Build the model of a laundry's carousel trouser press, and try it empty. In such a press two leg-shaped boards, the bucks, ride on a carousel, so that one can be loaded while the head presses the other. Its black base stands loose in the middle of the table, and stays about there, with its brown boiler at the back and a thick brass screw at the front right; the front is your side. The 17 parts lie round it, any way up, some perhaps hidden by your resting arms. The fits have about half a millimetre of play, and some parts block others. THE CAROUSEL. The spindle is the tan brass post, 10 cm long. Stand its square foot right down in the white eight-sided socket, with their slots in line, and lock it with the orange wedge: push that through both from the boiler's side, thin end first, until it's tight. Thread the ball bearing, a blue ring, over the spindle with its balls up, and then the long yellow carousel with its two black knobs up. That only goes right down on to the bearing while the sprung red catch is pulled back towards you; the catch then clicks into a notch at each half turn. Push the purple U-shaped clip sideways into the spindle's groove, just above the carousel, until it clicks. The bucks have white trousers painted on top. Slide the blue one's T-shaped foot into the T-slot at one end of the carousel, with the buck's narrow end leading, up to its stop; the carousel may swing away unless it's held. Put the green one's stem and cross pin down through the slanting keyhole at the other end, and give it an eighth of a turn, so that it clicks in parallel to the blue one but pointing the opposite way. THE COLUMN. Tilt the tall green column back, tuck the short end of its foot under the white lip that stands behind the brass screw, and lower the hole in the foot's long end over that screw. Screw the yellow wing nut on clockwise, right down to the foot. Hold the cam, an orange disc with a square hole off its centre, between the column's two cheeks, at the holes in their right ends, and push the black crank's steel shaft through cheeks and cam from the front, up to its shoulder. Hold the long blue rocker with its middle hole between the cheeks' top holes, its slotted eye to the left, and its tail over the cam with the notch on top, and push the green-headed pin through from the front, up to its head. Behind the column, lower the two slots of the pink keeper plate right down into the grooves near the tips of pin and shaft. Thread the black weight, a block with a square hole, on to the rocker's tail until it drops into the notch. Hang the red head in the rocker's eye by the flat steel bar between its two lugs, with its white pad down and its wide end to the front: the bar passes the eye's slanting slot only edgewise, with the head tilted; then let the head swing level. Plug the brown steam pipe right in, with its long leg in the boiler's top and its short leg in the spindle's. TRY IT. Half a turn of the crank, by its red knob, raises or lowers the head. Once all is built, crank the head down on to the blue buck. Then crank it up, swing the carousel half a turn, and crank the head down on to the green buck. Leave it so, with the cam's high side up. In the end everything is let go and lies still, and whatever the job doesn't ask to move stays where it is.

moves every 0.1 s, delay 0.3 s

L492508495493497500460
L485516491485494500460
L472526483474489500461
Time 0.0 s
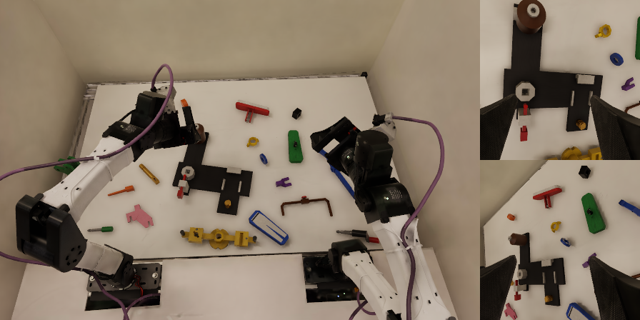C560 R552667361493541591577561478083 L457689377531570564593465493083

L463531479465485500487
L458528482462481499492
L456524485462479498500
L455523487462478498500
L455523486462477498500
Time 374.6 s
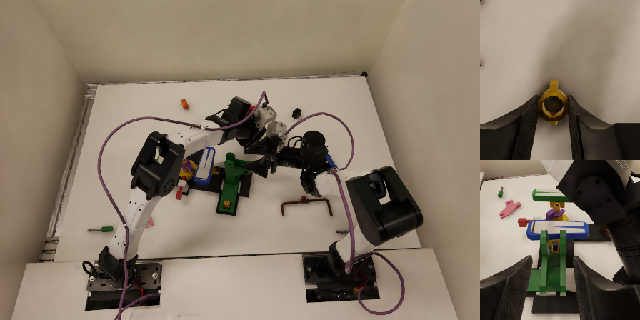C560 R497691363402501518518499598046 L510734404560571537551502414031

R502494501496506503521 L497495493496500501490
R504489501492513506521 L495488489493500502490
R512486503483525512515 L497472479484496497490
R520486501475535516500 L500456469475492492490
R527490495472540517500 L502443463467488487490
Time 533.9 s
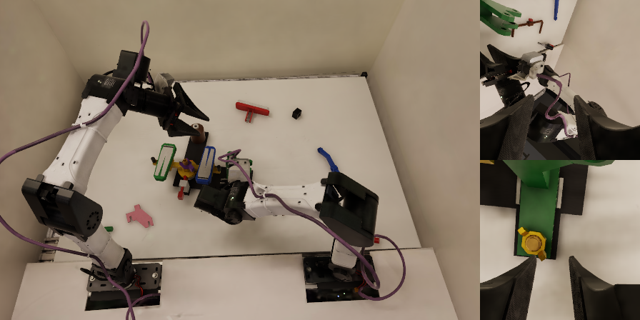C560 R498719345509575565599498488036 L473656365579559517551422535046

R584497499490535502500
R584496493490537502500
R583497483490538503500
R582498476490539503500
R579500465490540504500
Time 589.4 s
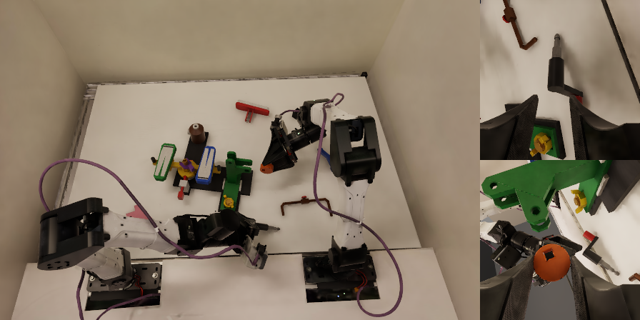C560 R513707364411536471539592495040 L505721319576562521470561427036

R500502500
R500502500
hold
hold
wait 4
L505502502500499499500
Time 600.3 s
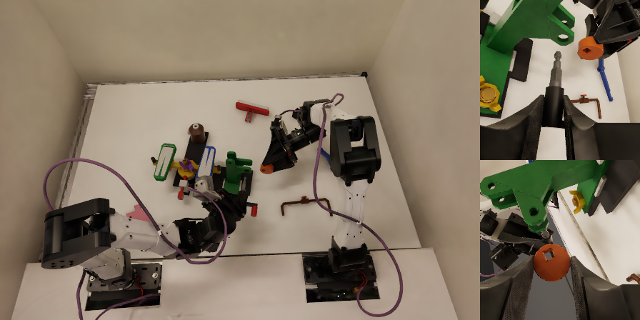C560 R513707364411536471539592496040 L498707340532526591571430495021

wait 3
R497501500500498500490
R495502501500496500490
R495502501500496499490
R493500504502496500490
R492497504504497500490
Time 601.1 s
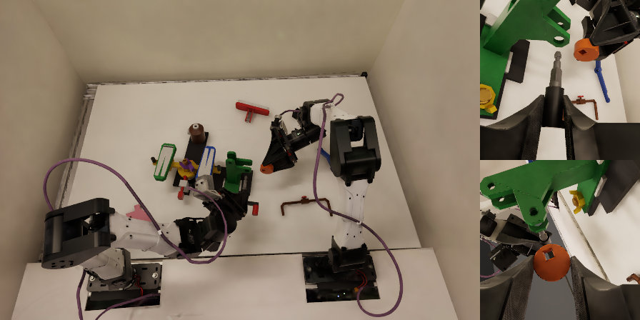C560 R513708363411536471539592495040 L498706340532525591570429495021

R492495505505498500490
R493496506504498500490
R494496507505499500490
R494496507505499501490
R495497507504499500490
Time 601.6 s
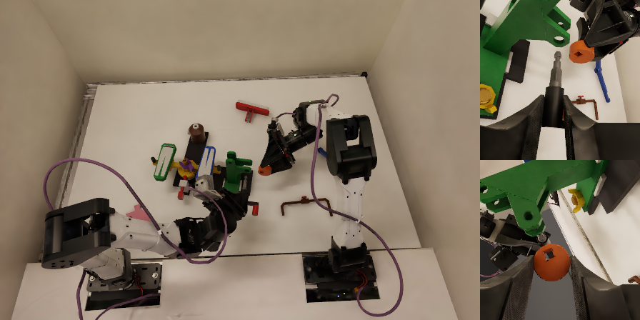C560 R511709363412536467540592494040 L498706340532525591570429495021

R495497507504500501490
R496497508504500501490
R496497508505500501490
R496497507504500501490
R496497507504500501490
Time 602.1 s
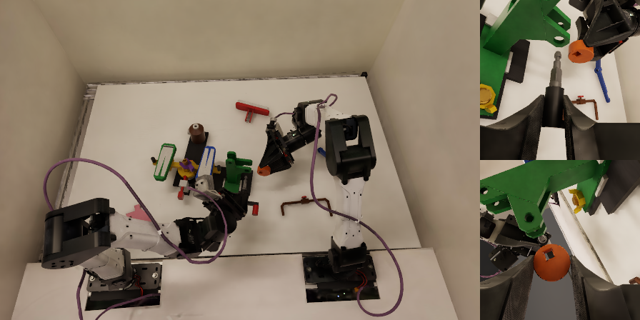C560 R511709363413536467540592494040 L498706340532525591570429495021

R496496507504500501490
R497497505503500501490
R498498503
hold
hold
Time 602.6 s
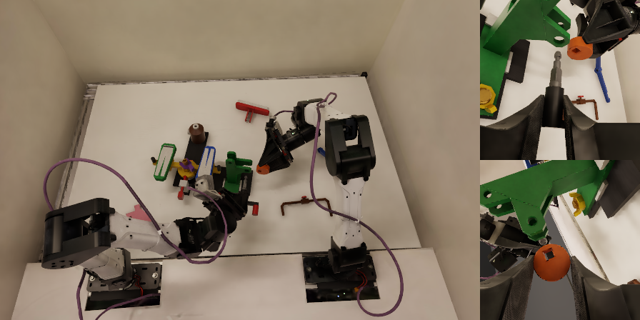C560 R510708364413537468539592497040 L498706340532525591570429495021

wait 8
R499498500
R498498499
R497499499
R496499499
R496499500
R496499500
R498499500
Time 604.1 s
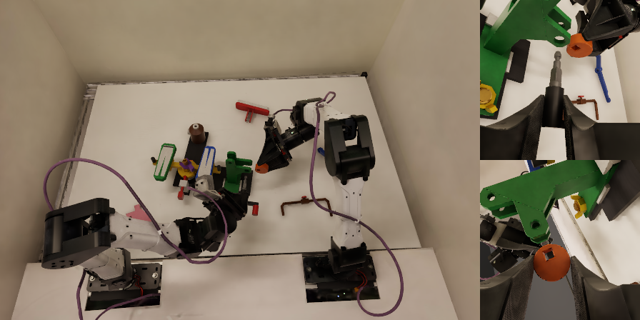C560 R509708364412536468539592497040 L498706340532525591570429495021

hold
hold
hold
hold
hold
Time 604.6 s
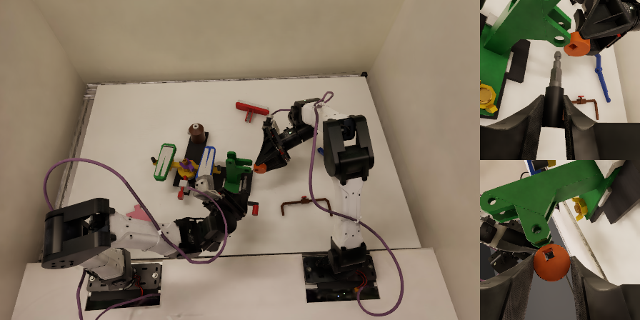C560 R508708365412536468539592497040 L498706340532525591570429495021

hold
hold
hold
R500498499
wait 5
R500501499
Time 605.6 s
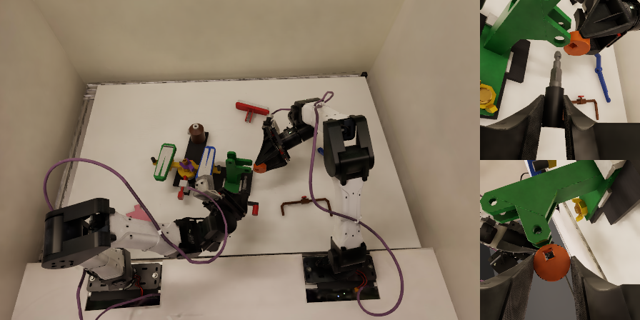C560 R508708365412536469539592497040 L498706340532525591570429495021

R500502499
hold
hold
hold
hold
R499501500
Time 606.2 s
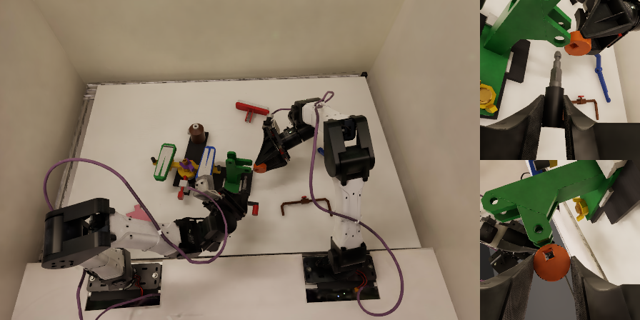C560 R508708365412536469539592497040 L498706340532525591570429495021

R498501500
R497500500
R496500500
R495500500
R494500500
R495499500
R496499501
R497499500
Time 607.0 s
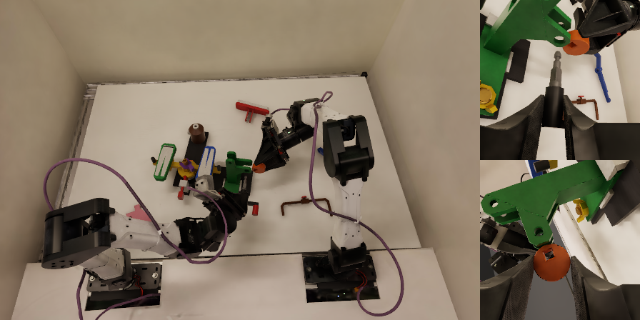C560 R507708365412536468539592497040 L498706340532525591570429495021

R497499500
R498499500
R498498500
hold
hold
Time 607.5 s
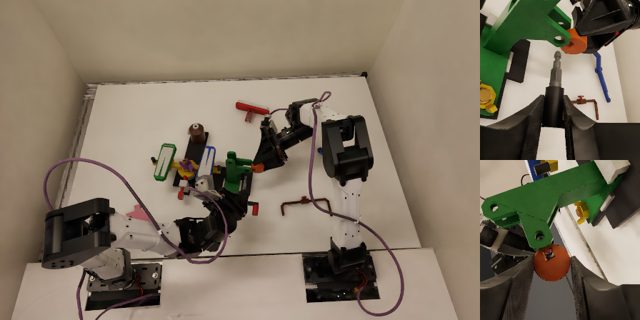C560 R506708365412536469539592497040 L498706340532525591570429495021

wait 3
R498499500500498500490
R496499500
R493499500500499501490
R491499501
R491500501
R490500501
R490500501
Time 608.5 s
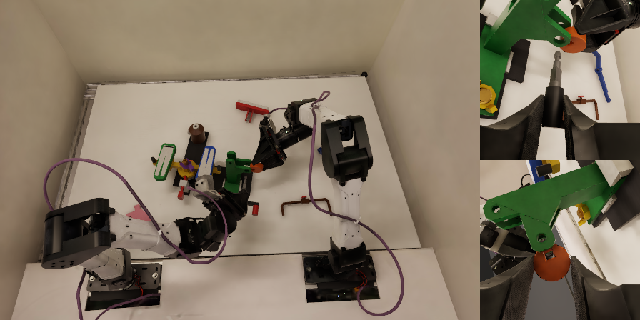C560 R505708365412536469539592498040 L498706340532525591570429495021

R490500501499500499490
R493500500
R495500500
R498500500
hold
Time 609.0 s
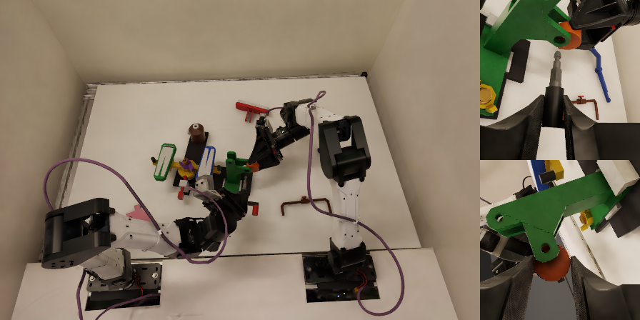C560 R502708366412536468539592498040 L498706340532525591570429495021

hold
hold
L500500503499501500490
L500501506498502500490
L500501507
L499500509
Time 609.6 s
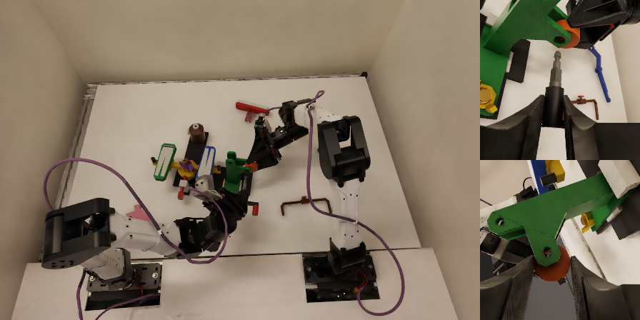C560 R501708366412536468539592497040 L498706340533525591570429495021

L500499509
L500498508
L501498508
L501497507
L501497507
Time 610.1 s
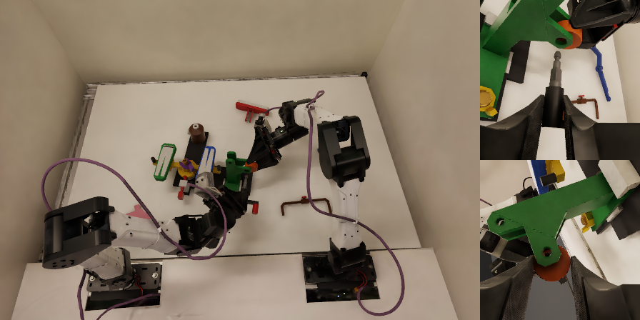C560 R501708366412536468539592497040 L498707342534528590570429495021

L501496506
L501496506
L501496505
L501495505
L501495505
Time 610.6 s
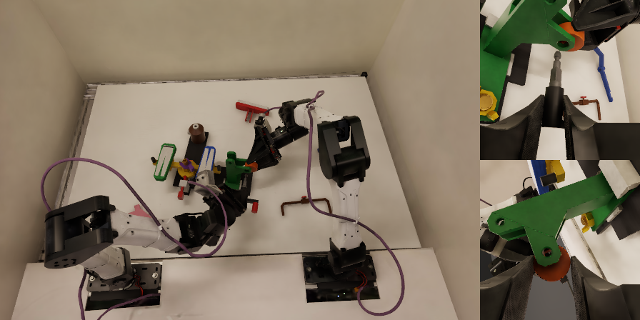C560 R501708366412536468539592497040 L498707343534528590571430495021

L501495505
L501495504
L501496503
L500498501
hold
hold
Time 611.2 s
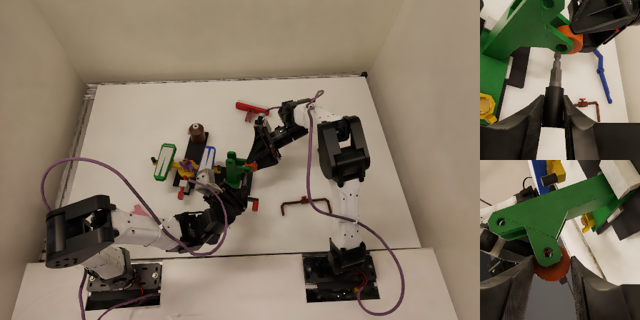C560 R501708366412536468539592498040 L498707344534527590571429495021

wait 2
L500501501
L500501503
L500501504
L500500504
L501500503
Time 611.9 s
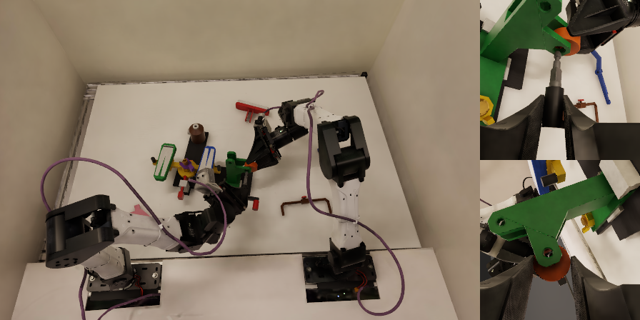C560 R501708366412536468539592498040 L499706345534527590570429495021

L502500503
L502499502
L502500501
hold
hold
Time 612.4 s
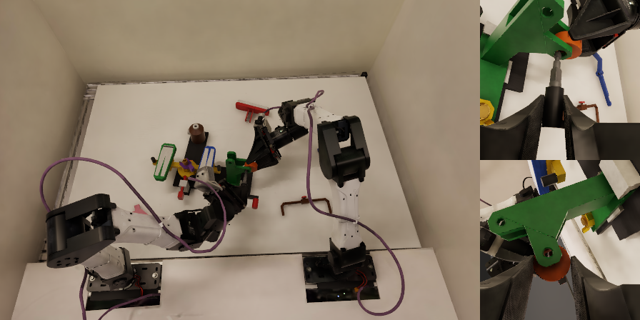C560 R501708366412536468539592498040 L498706346534527590570429495021

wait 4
L501499500
L501498499501501499490
L501498499
hold
hold
L499502499
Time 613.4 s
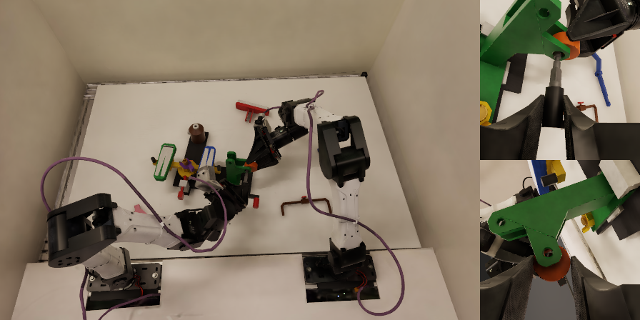C560 R501708366412536468539592498040 L499706346534526590570429494021

L499502499
L499502499
L499502499
L499502499
L499502499
L499502499
L499502499
L499502499
L499502499
L499502499
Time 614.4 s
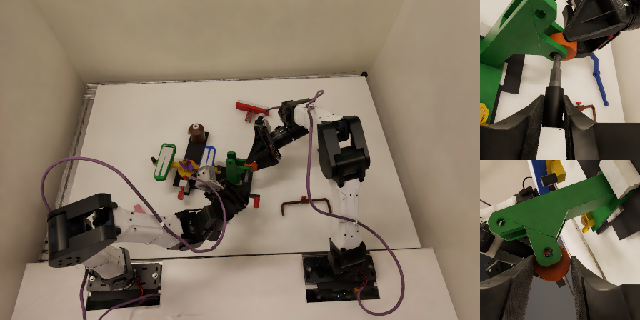C560 R501708366412536468539592498040 L499705346535526590569428494021

L499502499
L499502499
L499502499
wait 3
L499501501
L499501502
L499501503
L499501504
L499501507500499501490
L499501509
L498500511500498500490
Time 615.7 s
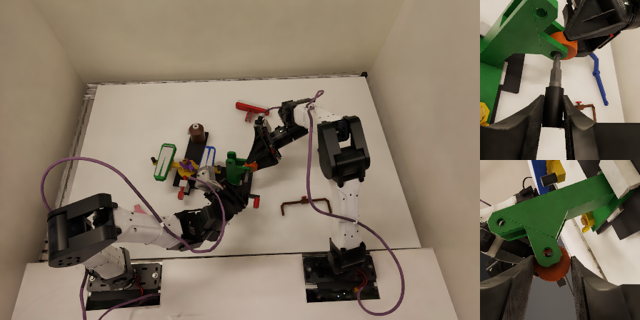C560 R501708366412536468539592497040 L499706346535526590569428493021

L499498510
L501497507501498504490
L502498506502497508490
L501498506501497504490
L499498507501498499490
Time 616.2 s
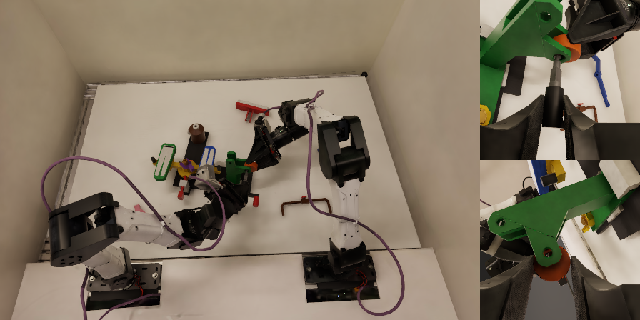C560 R501708366412536468539592497040 L499706347535526590569428494021

L497499505500500494490
L496499505499501490490
L498498504499500495490
L500498504500498502490
L500498503500497504490
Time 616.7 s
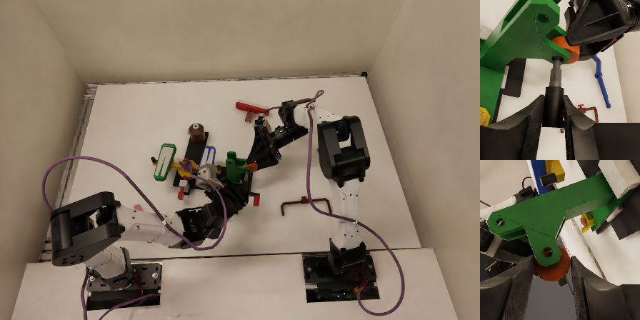C560 R501708366412536468539592497040 L499706348536525590569428493021

L500498504500497504490
L499498503500498503490
L499498504500498502490
L499498503500498502490
L499499503500498502490
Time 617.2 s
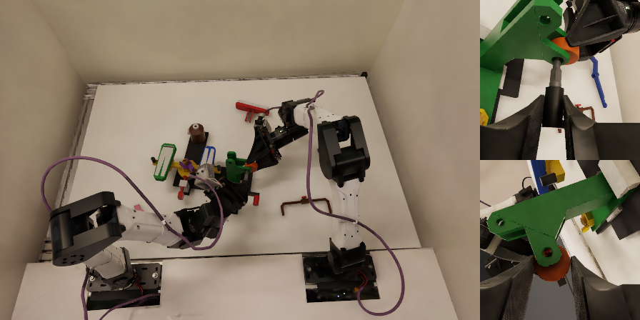C560 R501708366412536468539592497040 L499706348536525590568427493021

L499498503500498502490
L499499502
L499499502
L499499501
hold
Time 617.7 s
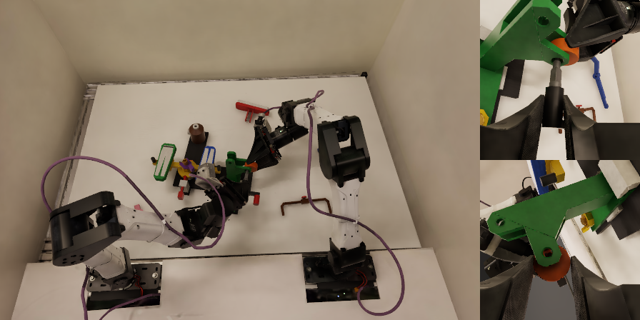C560 R501708366412536468539592497040 L499706348535526590569428494021

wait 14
L499500503
L500501504498500500490
L500501507499501500490
L500501510
L500501510500502499490
L500501512499503499490
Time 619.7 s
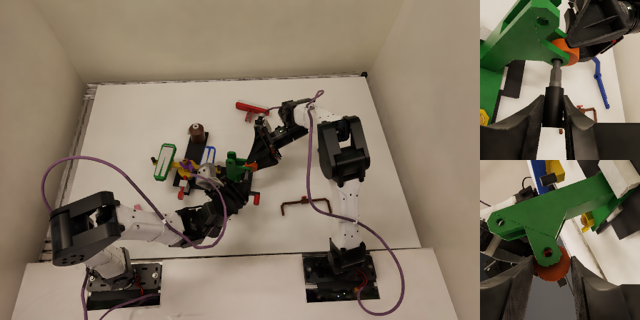C560 R501708366412536468539592497040 L499706349534527590570429494021

L500501514499503499490
L501501513499503499490
L501501513499502500490
L502501514498500500490
L502500513
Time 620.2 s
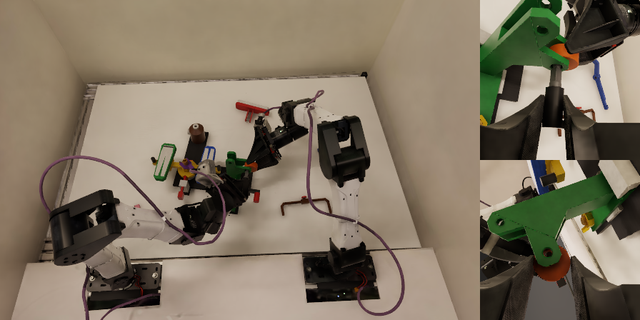C560 R501708366412536468539592497040 L500706351536527589568427494021

L502501512499500501490
L500500500
L500500500500500500490
hold
hold
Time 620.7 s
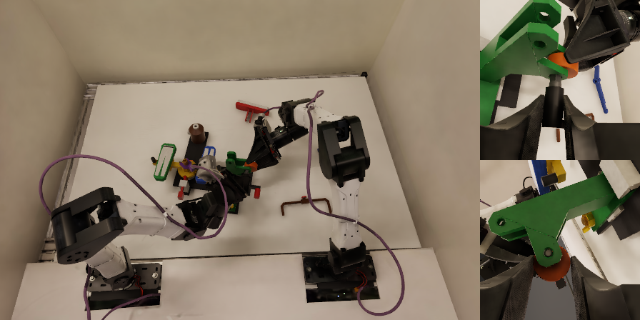C560 R501708366412536468539592497040 L500706353535528589569427496021

L500500502
L500501504501500499490
L501501507502501499490
L501501510
L501501510502502499490
L499498513502500498490
L497495514501499498490
L497495513
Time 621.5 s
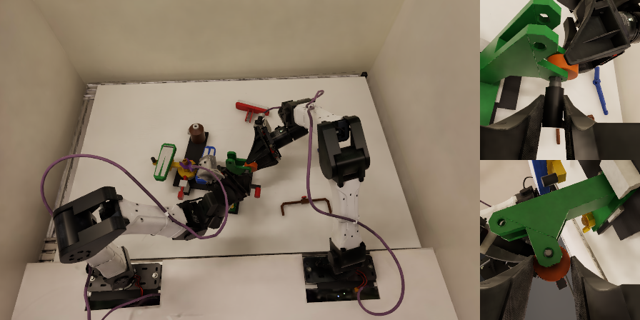C560 R501708366412536468539592497040 L500706354535527590568427495021

L497495512
L497495511
L497495511
L497495511
L497495510
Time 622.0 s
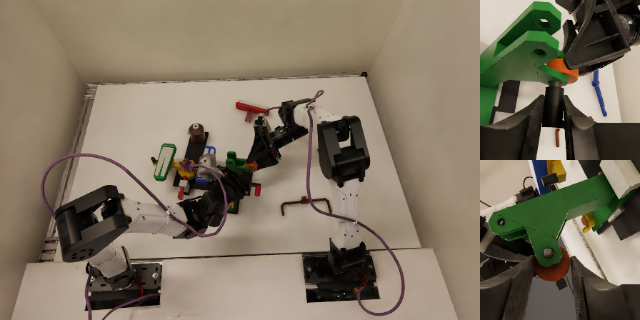C560 R501708366412536468539592497040 L500706355535527590568427495021

L497495508
L497495508502498499490
L497495508502498499490
L497495508502498499490
L497495508502497498490
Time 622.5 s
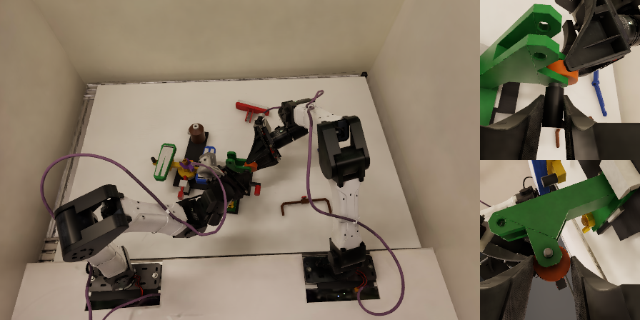C560 R501708366412536468539592497040 L500706356536527589568427495021

L496495509503496497490
L496495509503496497490
L496495509503496497490
L496495508503496497490
L496495507502497498490
L496495506502497498490
L496495505502497499490
L496495505502497499490
L496495505502497499490
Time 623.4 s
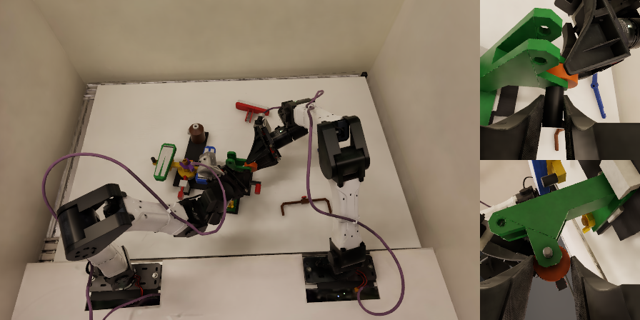C560 R501708366412536468539592497040 L500706357536526590567426495021

L496495505502497499490
L496495505502497499490
L498498502501499499490
L499500500500501500490
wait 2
R501500500500500500516 L499500500500500500514
R501500500500500500516 L499500500500500500512
R505499501500500500514 L497498493500500500510
R508499506503500501500 L501498480499504500500
R514497510505500501500 L497496470499504500500
R516496514506500501500 L497498462498506501500
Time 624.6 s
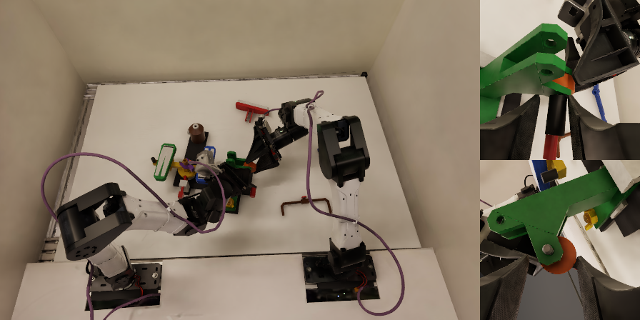C560 R501707364413535467540592493055 L498705359532525591567426496032

R518495517507501501500 L500503458496508502500
R516496515508501501500 L504510462495509503500
R514498512507500501500 L503515466494508504500
R512499511507500501500 L503518468494508505500
R511499513508500501500 L504518468494508504500
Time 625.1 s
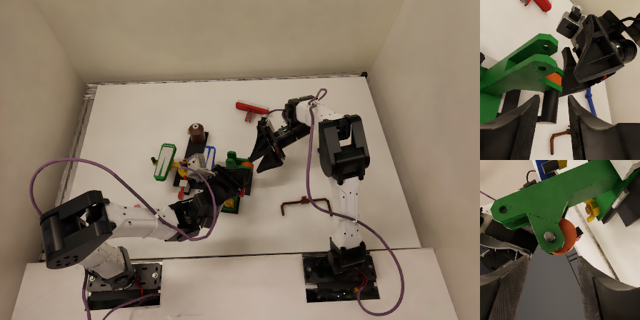C560 R505705365413535466540591491055 L494698354529519594564424495032

R511500513508500501500 L505516469494509504500
R511500513508500501500 L505516471495509504500
R510500513507500501500 L505516471495509504500
R511501512507500500500 L505516471495509504500
R510501512507501500500 L505517473494509504500
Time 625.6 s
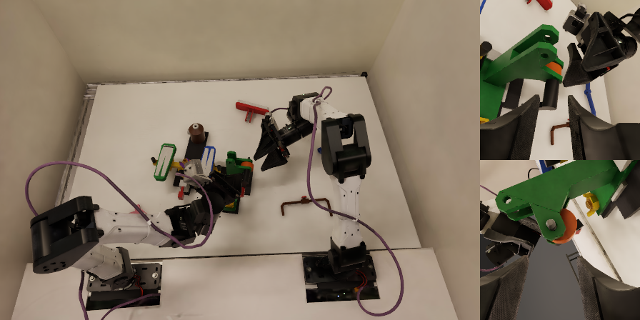C560 R508704366413534465539592492055 L493697350528520594565424496032

R508502511507501500500 L506517476494509504500
R506502511508501500500 L507518478494509504500
R505502510508500501500 L508520478495509505500
R505502510508500501500 L509519478495510505500
R505502511508501501500 L508517482495509504500
